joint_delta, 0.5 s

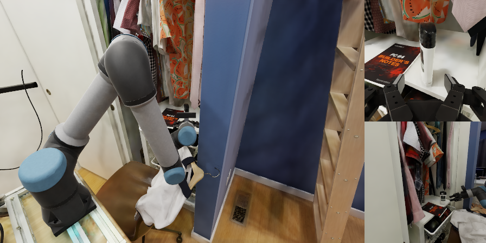R joints -214 -47 123 -194 -25 -60, 635 5 74, 67 64 -38, 69 -72 0, 65. Camera 24 -549 636, 60 57 -56, 68 -73 -1

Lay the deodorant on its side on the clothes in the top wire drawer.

R497500489518506492500
